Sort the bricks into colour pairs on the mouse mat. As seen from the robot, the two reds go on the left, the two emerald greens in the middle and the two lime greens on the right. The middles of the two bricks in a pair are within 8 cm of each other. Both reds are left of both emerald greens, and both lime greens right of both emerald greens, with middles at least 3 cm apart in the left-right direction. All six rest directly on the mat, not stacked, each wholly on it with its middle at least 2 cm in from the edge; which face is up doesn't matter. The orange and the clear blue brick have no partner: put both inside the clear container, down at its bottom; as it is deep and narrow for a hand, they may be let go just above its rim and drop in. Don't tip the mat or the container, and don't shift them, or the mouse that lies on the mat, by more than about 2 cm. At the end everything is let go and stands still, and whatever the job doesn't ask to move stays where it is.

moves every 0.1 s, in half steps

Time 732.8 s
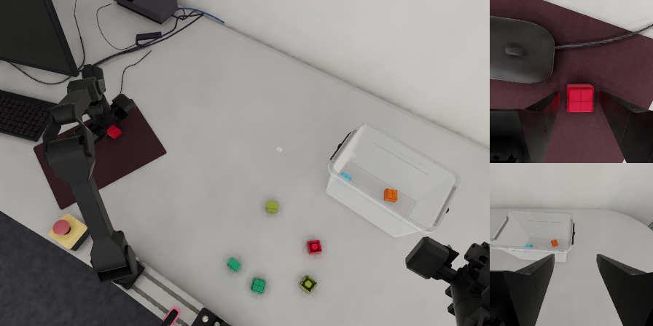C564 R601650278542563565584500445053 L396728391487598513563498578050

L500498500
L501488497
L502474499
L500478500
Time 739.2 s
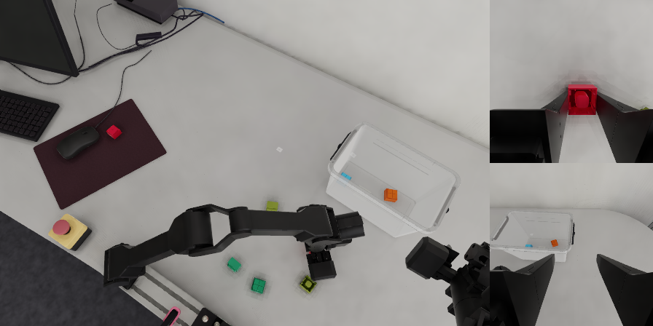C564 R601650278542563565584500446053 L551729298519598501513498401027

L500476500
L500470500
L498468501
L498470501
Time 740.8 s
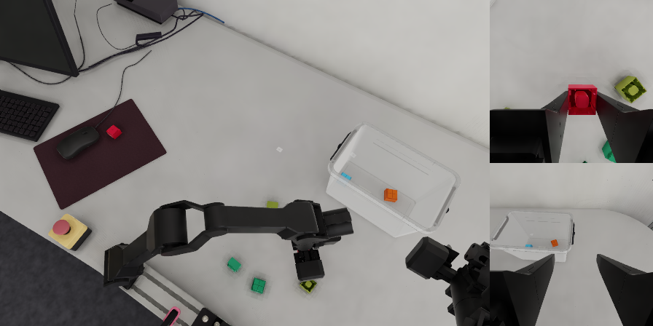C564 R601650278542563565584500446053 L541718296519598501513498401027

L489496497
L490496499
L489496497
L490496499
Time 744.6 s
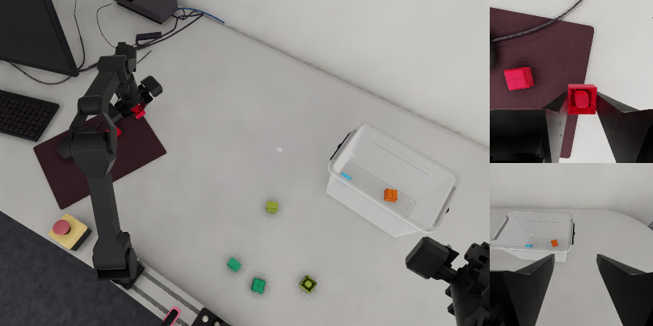C564 R601650278542563565584500446053 L414720404489598515570497571027

L417502495500472500490
L452502495500484500490
L482502497500494500490
hold
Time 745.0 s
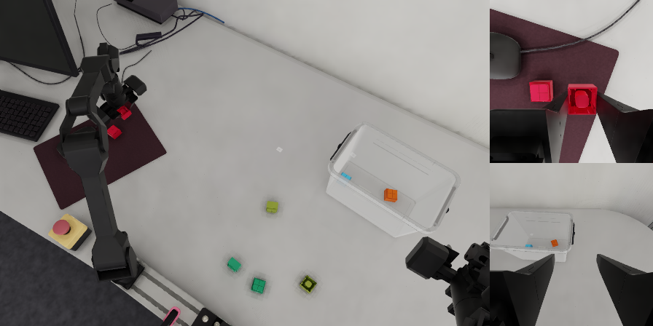C564 R601650278542563565584500446053 L406720403488598513563497577027

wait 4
L500512500
L501524502
L498532501
L500532500
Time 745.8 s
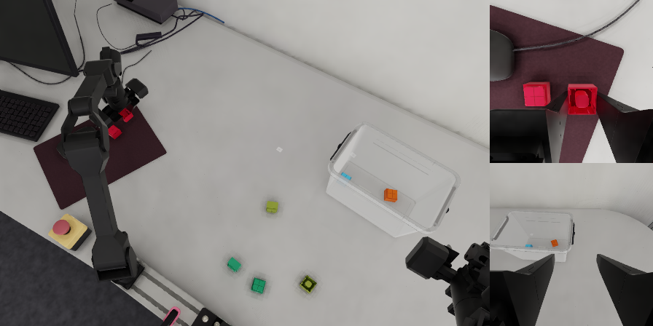C564 R601650278542563565584500446053 L406725403488598513563497577027

L499526498
L500524500
L499514498499498498522
L498504501500500500522
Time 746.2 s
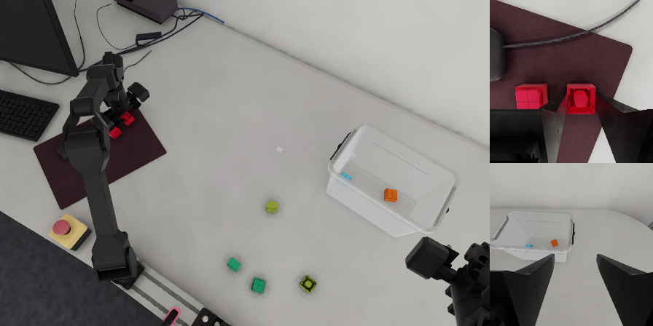C564 R601650278542563565584500446053 L406728403488598513563497578041

L500498500500500500517
hold
L500486500
L500474500
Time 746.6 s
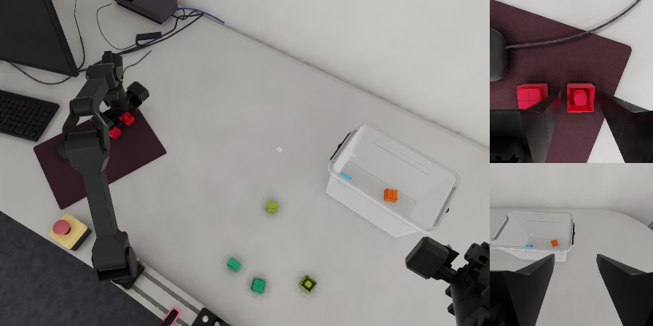C564 R601650278542563565584500446053 L406727403488598513563498578048

L500478500
L499480498500500500506
L501476497500500500506
L499468498
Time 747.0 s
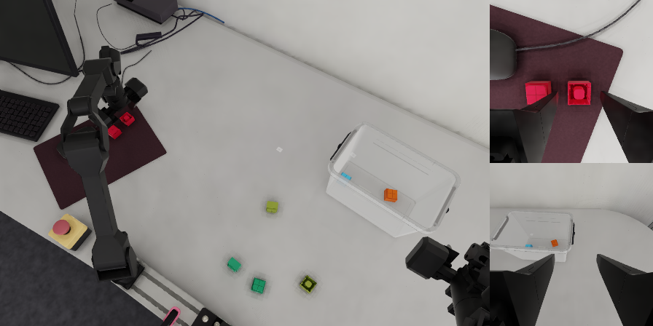C564 R601650278542563565584500446053 L406722403488598513563497578054

L499468498
L500474500
L500484500
L500494500
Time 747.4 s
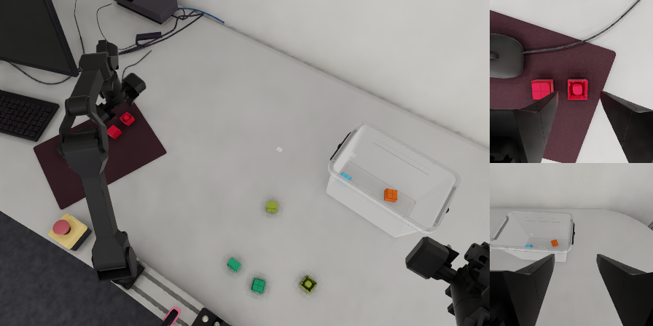C564 R601650278542563565584500446053 L406718403488598513563497578054

hold
hold
L508500497
L531500497497506499500
L562498494497514499500
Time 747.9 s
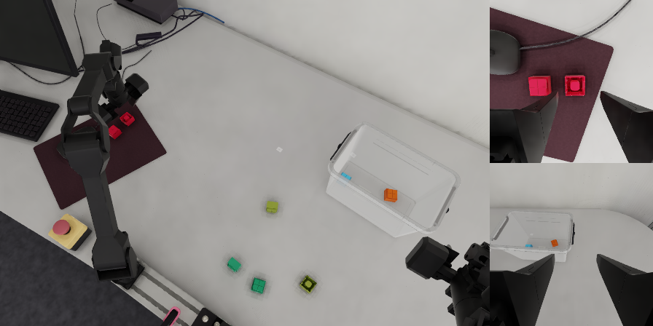C564 R601650278542563565584500446053 L410718403488598513565498576054

L595496490499522498500
L623494482499528498500
L645494469498534497500
L661494452496538498500
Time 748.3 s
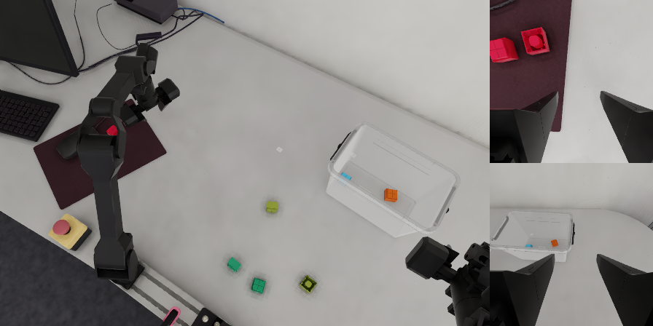C564 R601650278542563565584500446053 L435716398492599514579498561054

L673496433496542498500
L676496412496546498500
L674496390495548496500
L665498372493550497500
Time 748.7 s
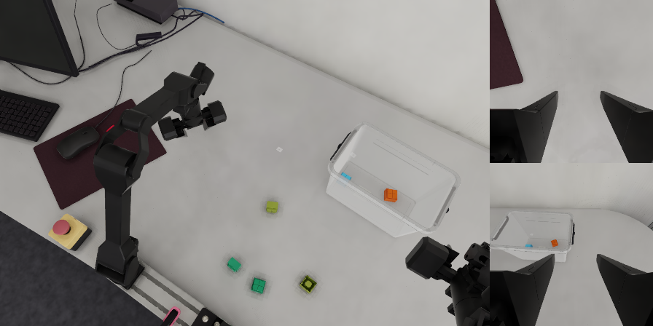C564 R601650278542563565584500446053 L470715379498599512594498533054

L651498352494552499500
L631502336494554499500
L609502327494554499500
L585504322494552499500
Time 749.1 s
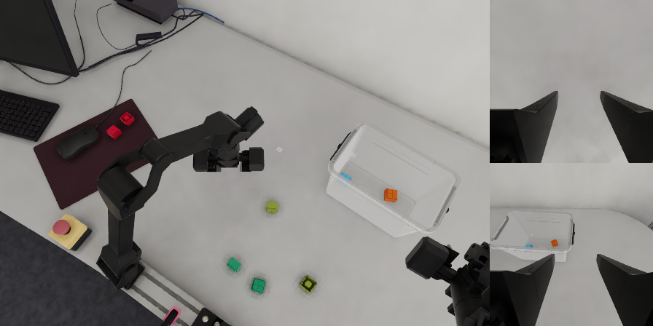C564 R601650278542563565584500446053 L495715346503600508600498496054

L562506323493550500500
L538510330494550501500
L519510340497548502500
L503510352497544502500
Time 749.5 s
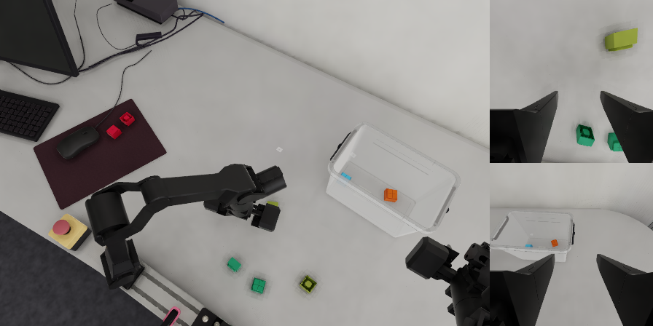C564 R601650278542563565584500446053 L501717312504600503593498462054

L488510371496538500500
L481510389496534500500
L476510409497530502500
L477508429498524501500
